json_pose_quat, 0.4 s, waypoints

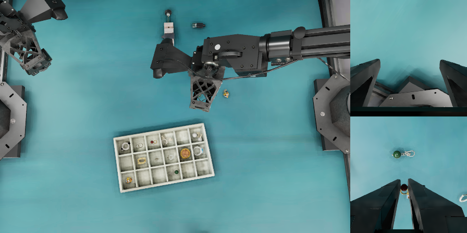R 69 -87 59, -1 -3 -100, 96 -26 0, 6. L 139 314 109, -1 1 -100, -81 -59 0, 63. Camera -152 -8 794, 20 0 -98, -2 -100 0
{"right": {"position": [0.069, -0.087, 0.059], "rotation": [0.008, 0.794, 0.607, -0.011], "gripper": 0.006}, "left": {"position": [0.139, 0.314, 0.109], "rotation": [0.002, -0.890, 0.455, 0.006], "gripper": 0.063}}

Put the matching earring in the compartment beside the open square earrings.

{"right": {"position": [-0.026, 0.020, 0.061], "rotation": [0.008, 0.703, 0.711, -0.008], "gripper": 0.000}}
